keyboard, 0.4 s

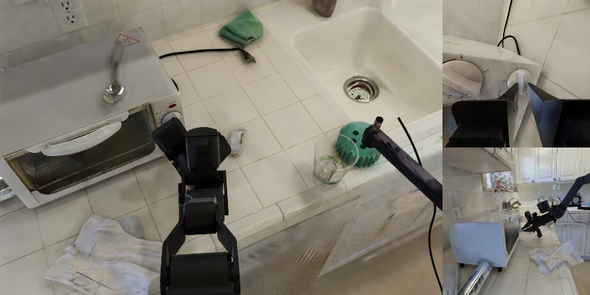R -112 740 510, -39 45 80, 42 86 -28, 12. Camera 808, -2 82 57, 100 2 0

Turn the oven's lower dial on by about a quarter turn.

> d11 r4 s13 e1 l1 z14
